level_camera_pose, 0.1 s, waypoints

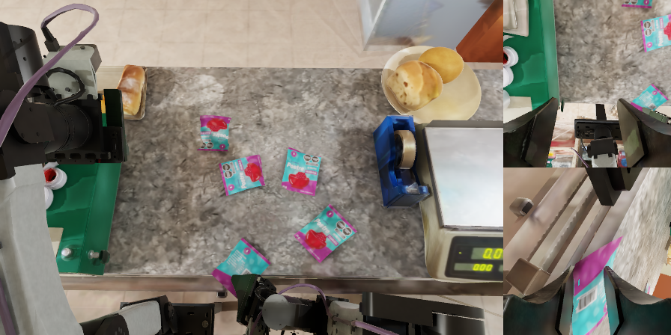R -33 795 20, -81 56 14, -47 -78 41, 31. L -240 470 219, -2 86 50, 100 2 0, 65. Camera 800, 0 93 36, 100 1 0
R492699255419556514453422541031 L440617305498586550600502500065

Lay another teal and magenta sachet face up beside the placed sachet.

R497702254424564514446427543009 L440617305498586550600503500066
